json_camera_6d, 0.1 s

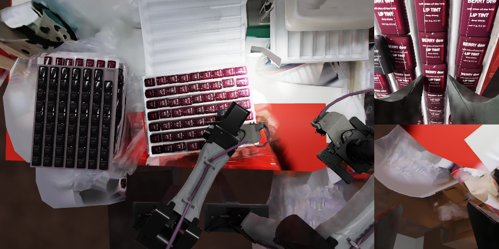R 432 91 630, 5 5 100, 69 -73 0, 87. L 103 27 813, 24 -6 97, 10 99 3, 30. Camera 939, -6 -4 -100
{"right": {"position": [0.432, 0.091, 0.630], "rotation": [-0.727, -0.683, 0.073, 0.685, -0.728, 0.004], "gripper": 0.087}, "left": {"position": [0.103, 0.027, 0.813], "rotation": [0.964, -0.091, -0.249, 0.102, 0.994, 0.032], "gripper": 0.030}}

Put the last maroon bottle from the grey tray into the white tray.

{"right": {"position": [0.432, 0.091, 0.630], "rotation": [-0.727, -0.683, 0.073, 0.685, -0.729, 0.003], "gripper": 0.087}, "left": {"position": [0.101, 0.024, 0.812], "rotation": [0.962, -0.091, -0.257, 0.103, 0.994, 0.034], "gripper": 0.045}}
